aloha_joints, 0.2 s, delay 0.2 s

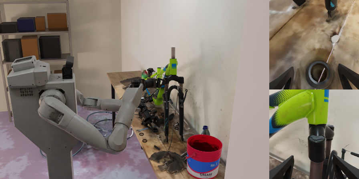R joints -57 -19 45 102 -47 -43 -31, 732 63 412, 93 37 -3, 36 -90 22, 64. L joints 36 38 -40 -86 29 34 38, 708 114 28, 44 -69 -58, -84 -54 0, 71. Torso joints -240. Base. Camera 207 -1832 1067, 16 93 -34, 99 -17 0
[0.626, 0.664, -0.691, -1.496, 0.499, 0.602, 0.658, 0.79, -0.988, -0.336, 0.785, 1.777, -0.828, -0.748, -0.539, 0.71, -0.240, 0.000, 0.000, 0.000]

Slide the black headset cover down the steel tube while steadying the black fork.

[0.625, 0.660, -0.693, -1.483, 0.495, 0.585, 0.658, 0.78, -1.022, -0.339, 0.803, 1.724, -0.839, -0.710, -0.539, 0.71, -0.240, 0.000, 0.000, 0.000]
